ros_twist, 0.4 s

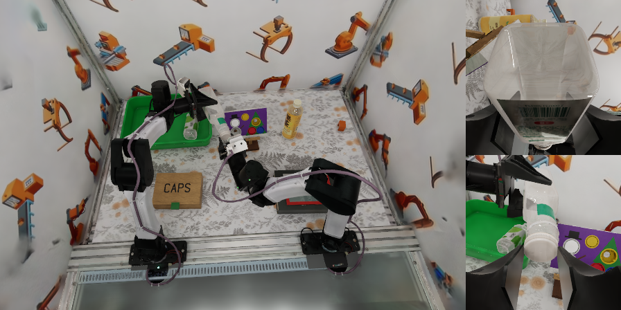R 321 40 233, 93 29 22, 28 -96 7, 39. L 463 82 240, 30 -95 -10, -5 -12 99, 55. Camera -193 27 950, 52 -1 -85, -5 -100 -2

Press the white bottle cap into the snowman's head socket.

right_twist: {linear: {x: -0.045, y: -0.009, z: -0.012}, angular: {x: -0.03, y: 0.02, z: 0.02}}
right_gripper: {position: 0.035}
left_twist: {linear: {x: 0.000, y: 0.000, z: 0.000}, angular: {x: 0.00, y: 0.00, z: 0.00}}
left_gripper: {position: 0.053}
